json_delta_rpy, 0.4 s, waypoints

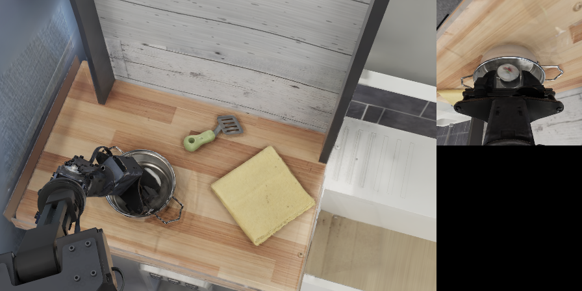R 273 84 30, 41 -28 -87, 60 80 2, 40. Camera -4 -108 851, 40 12 -91, 28 -96 0

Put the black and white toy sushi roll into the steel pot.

{"arm": {"position": {"x": -1.0, "y": -0.7, "z": 24.1}, "grip": 0.75}}
